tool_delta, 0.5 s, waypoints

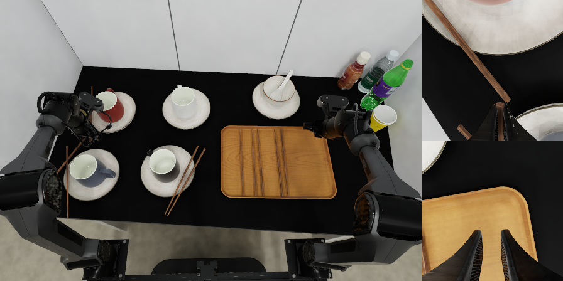R 354 739 395, 7 92 39, 99 -1 -15, 16. L -415 760 391, -18 98 8, 88 20 -44, 5. Camera 832, 0 90 44, 100 0 0

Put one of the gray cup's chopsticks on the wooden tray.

R505591441494521513501 L555577456510512574495
